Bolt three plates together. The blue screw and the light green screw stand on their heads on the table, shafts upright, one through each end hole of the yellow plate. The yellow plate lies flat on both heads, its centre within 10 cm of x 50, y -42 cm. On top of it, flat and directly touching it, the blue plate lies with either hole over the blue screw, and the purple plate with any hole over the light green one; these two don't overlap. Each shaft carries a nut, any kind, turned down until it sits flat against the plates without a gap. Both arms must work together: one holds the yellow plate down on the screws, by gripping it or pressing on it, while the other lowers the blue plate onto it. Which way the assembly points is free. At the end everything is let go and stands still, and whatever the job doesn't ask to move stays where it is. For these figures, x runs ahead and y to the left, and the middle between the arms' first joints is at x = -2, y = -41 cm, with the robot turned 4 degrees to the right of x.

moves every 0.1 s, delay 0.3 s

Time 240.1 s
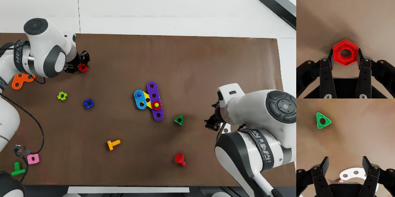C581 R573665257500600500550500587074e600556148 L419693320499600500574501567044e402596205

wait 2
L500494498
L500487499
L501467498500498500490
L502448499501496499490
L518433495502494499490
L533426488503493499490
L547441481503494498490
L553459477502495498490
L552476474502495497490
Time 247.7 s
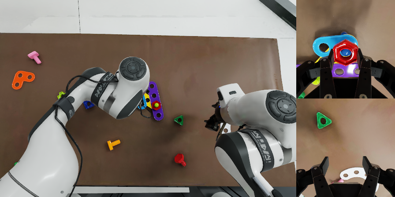C581 R572664257500600499550501586074e600556148 L494681282500600500475500597044e430581186

L501505500499497500490
L502505500499497501490
L502505500500497501490
L501505500
L501505500
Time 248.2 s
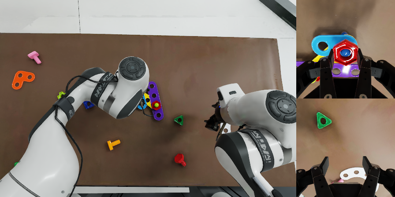C581 R572664257500600499550501586074e600556148 L494681283500600500472500596044e430581186

L501503500
L501502501
hold
hold
hold
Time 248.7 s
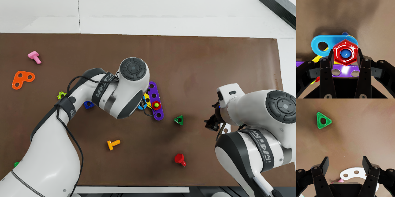C581 R572664257500600499550501586074e600556148 L494682282500600499470501595044e430581186

hold
L500499502
L500499502
L500499502
L500499502
hold
L500502501500508499490
L500504501499516499490
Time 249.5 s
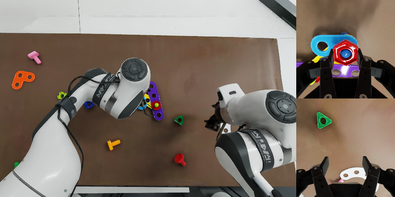C581 R573665257500600499550501586074e600556148 L494682282499600500470500595044e430581186

L500504501499539499490
L499504501499558499490
L499504501499570499490
L499504501498575499490
L499504501499578500490
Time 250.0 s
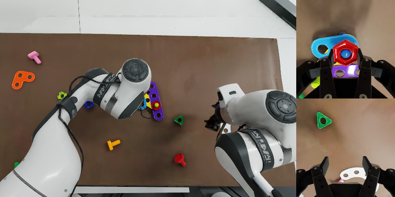C581 R573665257500600499550501586074e600556148 L494682282499600501511500599044e429582187

L499504501499579500490
L499504501498579500490
L499504500498579500490
L498504500498579500490
L499504500498579500490
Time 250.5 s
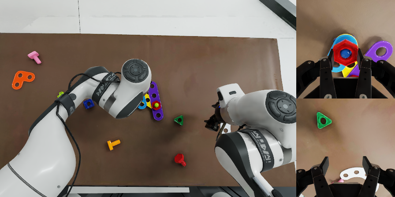C581 R573665257500600499550501586074e600556148 L494682282499600502585500552044e426582189

L498504499498577500490
L499504499497555500490
L498504498497556500490
L498504498498563501490e494505507
L499504498498573501490e493506507
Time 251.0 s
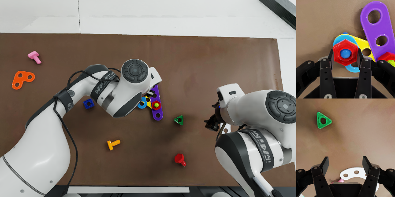C581 R573664257500600499550501586074e600556148 L494682283500600502588501453044e422583192

L499504497497577501490
L499504497497580501490
L499504497497581501490
L499504497497581501490
L499504496497581501490
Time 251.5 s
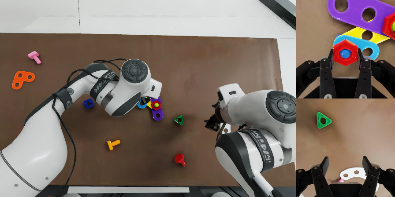C581 R573664257500600499550501586074e600556148 L494683283500600503526503403044e419584194

L499504496497581501490
L499504496496581501490
L499504495496581501490
L499504495496581501490
L499505496497581501490
